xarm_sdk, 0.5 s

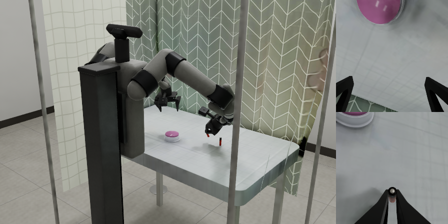R 430 -136 70, 18 69 -70, 95 7 31, 10. L 401 96 143, 19 -2 -98, -45 89 -11, 89. Camera -1063 -1126 824, 72 60 -34, 64 -77 0
right.set_servo_cartesian([429.6, -136.2, 69.8, 156.1, -39.9, 110.1])
right.set_gripper_position(92)
left.set_servo_cartesian([401.3, 96.3, 142.7, -173.7, 9.2, -151.9])
left.set_gripper_position(845)

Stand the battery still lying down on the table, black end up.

right.set_servo_cartesian([412.2, -145.1, 65.0, 164.6, -49.9, 93.7])
right.set_gripper_position(50)
left.set_servo_cartesian([343.1, 49.4, 115.0, -177.0, 18.5, -161.9])
